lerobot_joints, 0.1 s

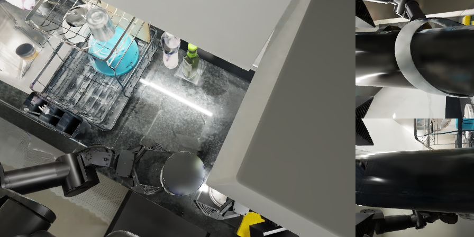R joints -12 -53 54 -101 129 36 -56, 260 -22 261, -10 96 26, -100 -10 -1, 103. L joints 14 53 -40 -101 -145 47 35, 248 57 203, 30 -93 20, 95 31 1, 103. Camera 216 15 1012, 22 12 -97, 47 -88 0
{"right_j1.pos": -12.0, "right_j2.pos": -53.2, "right_j3.pos": 54.0, "right_j4.pos": -101.4, "right_j5.pos": 128.5, "right_j6.pos": 35.9, "right_j7.pos": -56.3, "right_grip.pos": 100, "left_j1.pos": 13.8, "left_j2.pos": 53.2, "left_j3.pos": -40.1, "left_j4.pos": -100.7, "left_j5.pos": -145.4, "left_j6.pos": 47.5, "left_j7.pos": 34.7, "left_grip.pos": 100}

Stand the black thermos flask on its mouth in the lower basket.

{"right_j1.pos": -13.4, "right_j2.pos": -59.5, "right_j3.pos": 53.4, "right_j4.pos": -108.0, "right_j5.pos": 131.1, "right_j6.pos": 29.9, "right_j7.pos": -51.4, "right_grip.pos": 100, "left_j1.pos": 22.5, "left_j2.pos": 59.5, "left_j3.pos": -36.9, "left_j4.pos": -109.7, "left_j5.pos": -152.8, "left_j6.pos": 43.7, "left_j7.pos": 19.1, "left_grip.pos": 100}
